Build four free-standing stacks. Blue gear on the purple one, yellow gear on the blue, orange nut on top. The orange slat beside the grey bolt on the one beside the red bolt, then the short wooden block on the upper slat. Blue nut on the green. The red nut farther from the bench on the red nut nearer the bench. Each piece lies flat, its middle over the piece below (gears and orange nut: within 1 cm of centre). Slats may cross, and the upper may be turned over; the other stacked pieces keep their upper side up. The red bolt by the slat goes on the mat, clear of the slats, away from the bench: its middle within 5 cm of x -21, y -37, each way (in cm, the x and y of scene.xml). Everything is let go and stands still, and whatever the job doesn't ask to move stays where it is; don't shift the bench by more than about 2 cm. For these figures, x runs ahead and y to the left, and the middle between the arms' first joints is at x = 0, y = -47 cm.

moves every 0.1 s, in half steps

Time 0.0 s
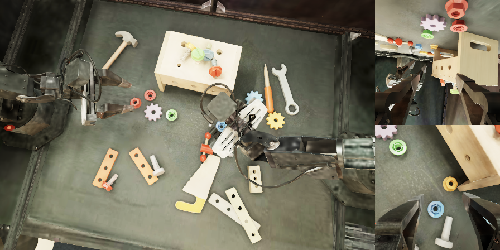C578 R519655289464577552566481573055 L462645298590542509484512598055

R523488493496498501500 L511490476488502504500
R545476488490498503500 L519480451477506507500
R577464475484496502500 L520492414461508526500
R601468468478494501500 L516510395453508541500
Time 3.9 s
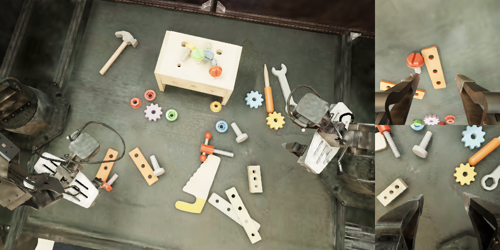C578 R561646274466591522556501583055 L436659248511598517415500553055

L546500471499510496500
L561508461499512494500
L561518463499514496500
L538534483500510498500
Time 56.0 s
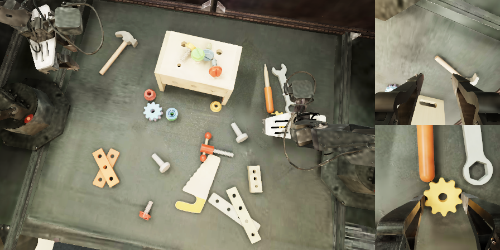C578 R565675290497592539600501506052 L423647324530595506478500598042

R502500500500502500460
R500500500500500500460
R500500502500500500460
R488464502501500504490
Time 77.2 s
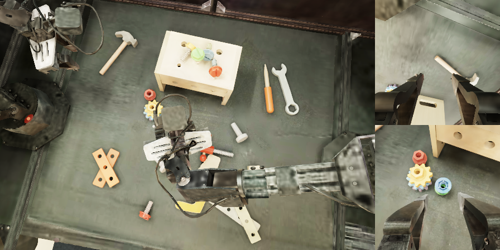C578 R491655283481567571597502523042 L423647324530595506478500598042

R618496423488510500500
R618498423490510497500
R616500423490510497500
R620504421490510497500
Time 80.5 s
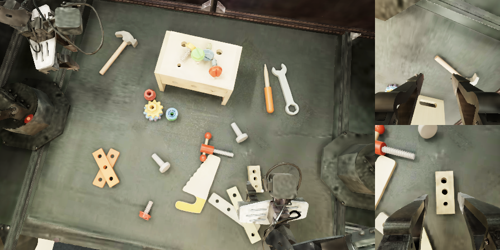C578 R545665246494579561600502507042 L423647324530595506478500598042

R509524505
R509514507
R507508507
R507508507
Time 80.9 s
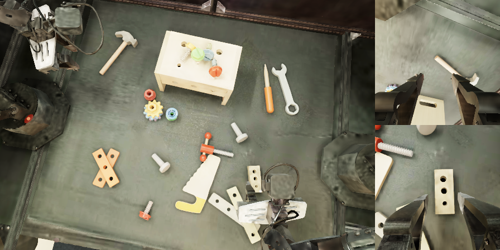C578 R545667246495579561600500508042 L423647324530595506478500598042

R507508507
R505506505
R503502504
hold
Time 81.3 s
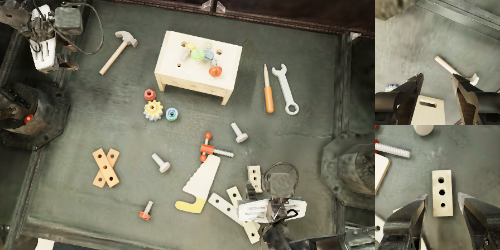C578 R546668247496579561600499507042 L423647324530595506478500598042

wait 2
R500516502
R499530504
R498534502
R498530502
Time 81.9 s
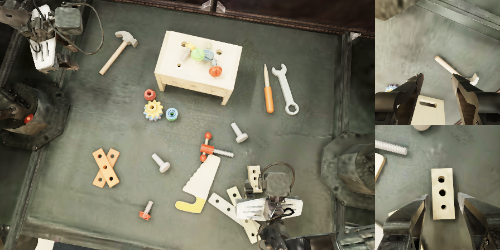C578 R546672247497579561600499506042 L423647324530595506478500598042

R500518500
R500508498
hold
hold
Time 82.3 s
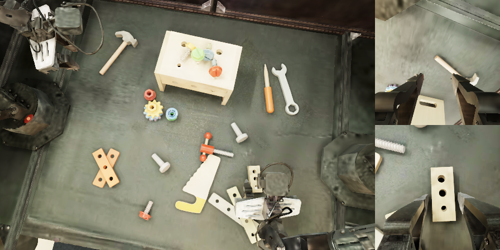C578 R546674247497579561600499506042 L423647324530595506478500598042

R500498498500498502460
R500498498500498502460
R500498498498498502472
R502498498498500500471
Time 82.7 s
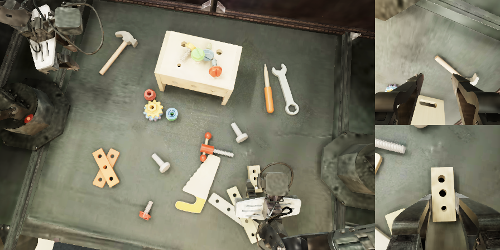C578 R546674247497579561600499506030 L423647324530595506478500598042

R502500498498500500471
R489462493497500505490
R479424491495498509490
R433416495497480508490
R394430505499464504490
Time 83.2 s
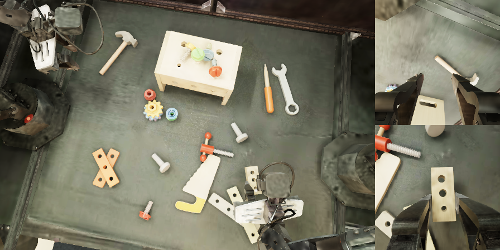C578 R540664246491580560599500514030 L423647324530595506478500598042

R366456513502452502490
R355476518505448503490
R348484513503444506490
R344482510501444506490
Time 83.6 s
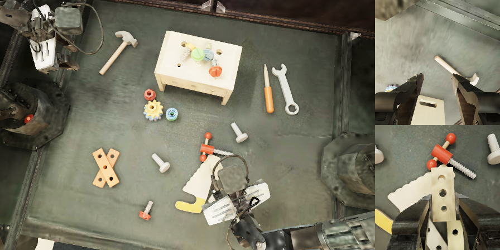C578 R517661250473579555589499545030 L423647324530595506478500598042

R340478510501442506490
R340476510501444508490
R338472511501444510490
R340470508499444510490
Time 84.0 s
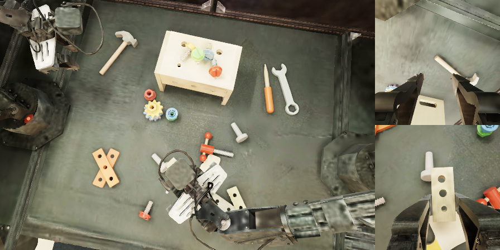C578 R491661252455578543567498574030 L423647324530595506478500598042

R340470508499444508490
R340468508497444508490
R339464506495444511490
R340460508494446513490
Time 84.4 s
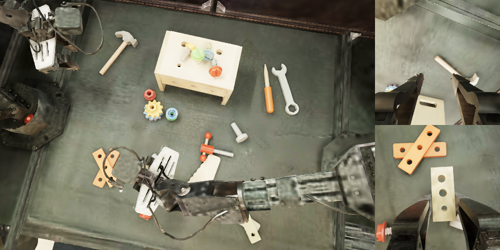C578 R465660254443579524535496594030 L423647324530595506478500598042

R342460508494448513490
R343458506494448513490
R389482501492466513490
R433502497492484513490
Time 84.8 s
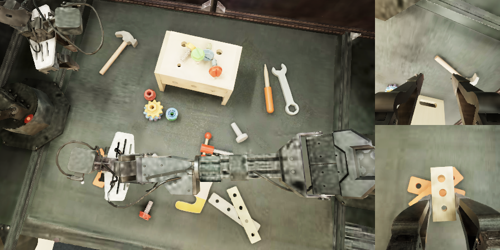C578 R444663257438579507509498600030 L423647324530595506478500598042

R465490495493496511490
R476470489497498510490
R482460488499498510490
R486466486499496510490
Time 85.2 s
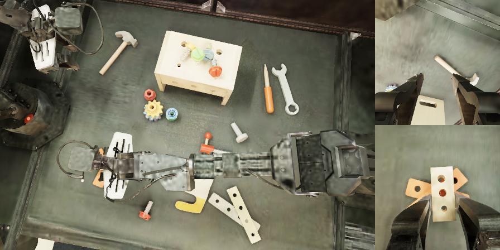C578 R442667256439579505508500600030 L423647324530595506478500598042

R488466486499496510490
R488466486499498508490
R488464486499498508490
R488464486499498508490
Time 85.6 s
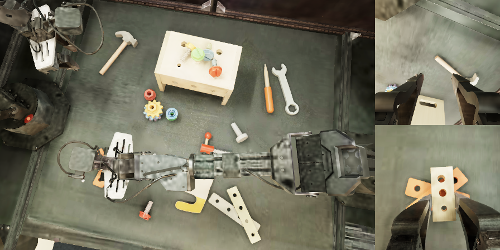C578 R443667256439579505508499600030 L423647324530595506478500598042

R486460488499498510490
R486460486497498510490
R486460486497498510490
R488460486499498508490
R488460486499498508490
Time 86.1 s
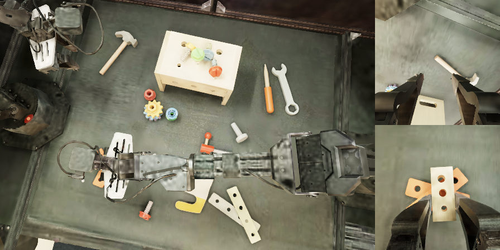C578 R443667256439579505508499600030 L423647324530595506478500598042

R486460488499498510490
R486460486497496510490
R486460486497498510490
R486462488499498508490
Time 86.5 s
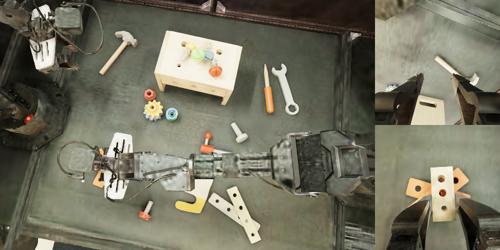C578 R442667256439579505507500600030 L423647324530595506478500598042

R486460488499498508490
R500500500500500500490
R500500500
R498490500
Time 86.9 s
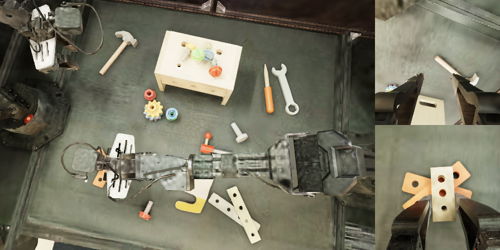C578 R444671256441580505507499600030 L423647324530595506478500598042

R492474499
R492474499
R492474499
R492472499499500504519
R492468499499500504519
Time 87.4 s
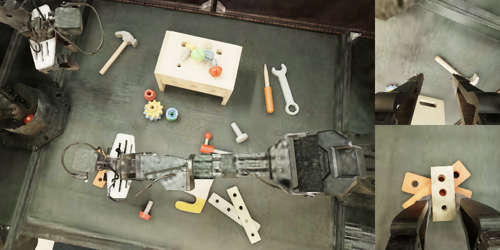C578 R444671257441581505507499600039 L423647324530595506478500598042

R490466499499500506516
R486460498499500510500
R478416499498500516500
R473376498499500524500
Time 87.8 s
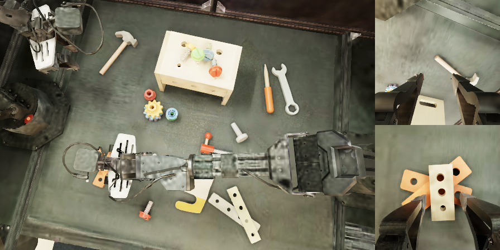C578 R445671257442581505507499600048 L423647324530595506478500598042

R485360496499500522500
R499356496499500520500
R544386494498498514500
R580408495497498510500
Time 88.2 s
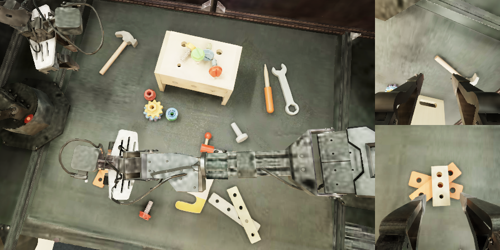C578 R450659257439579505507499600048 L423647324530595506478500598042

R600418494497498510500
R608426495497500510500
R608436495497500510500
R604440496497498510500
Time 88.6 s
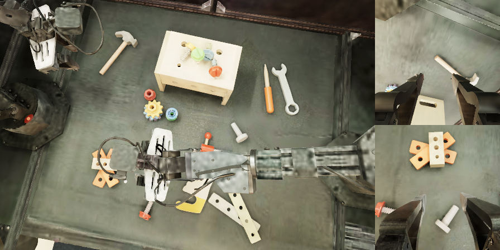C578 R470653256439579504507500600048 L423647324530595506478500598042

R582446495499498510500
R562456495499498508500
R530474496499500506500
R508490499499500504500
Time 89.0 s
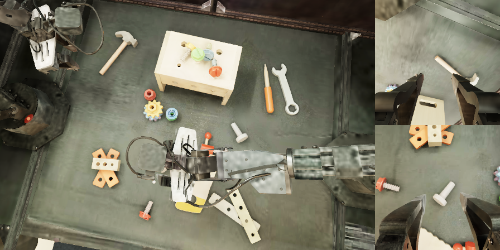C578 R481651256440580504507500600048 L423647324530595506478500598042

R496486499
R492482499499500506500
R492480497499500506500
R492480499499500506500
R492480499499500506500
R492480499499500506500
R490480499499500508500
R492482499501500506500
R492480499499500506500
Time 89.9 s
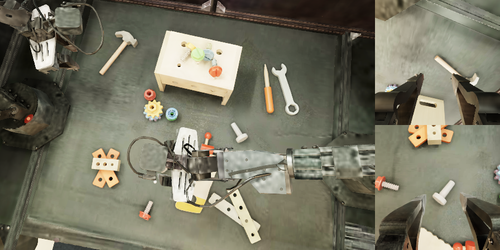C578 R482652256440580504507500600048 L423647324530595506478500598042

R492480497499500506500
R492480497499500506500
R492480497499500506500
R492480497499500506500
R492480497499500506500
R492480497499500506500
R492480497499500506500
R492480497499500506500
R492480497499500506500
R492480497499500506500
R492480497499500506500
R492480497499500506500
R492480497499500506500
R494484499
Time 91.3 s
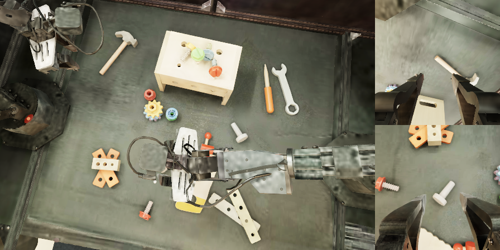C578 R481651256439579504507500600048 L423647324530595506478500598042

done
